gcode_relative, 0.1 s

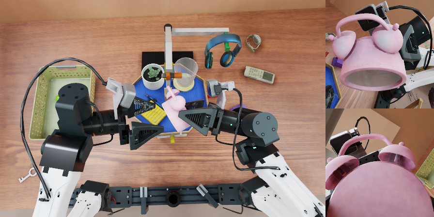R 210 -14 337, 21 97 15, 50 3 -87, 83. L 191 54 354, 14 -98 -18, -79 -21 57, 93. Camera 33 31 895, 32 0 -95, -2 -100 -1

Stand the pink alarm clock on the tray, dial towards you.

T1 G91 G1 X0.0 Y0.0 Z0.0 A0.0 B0.0 C0.0 S41.7
T2 G91 G1 X0.9 Y-2.6 Z-0.4 A0.2 B-0.1 C-0.1 S93.5
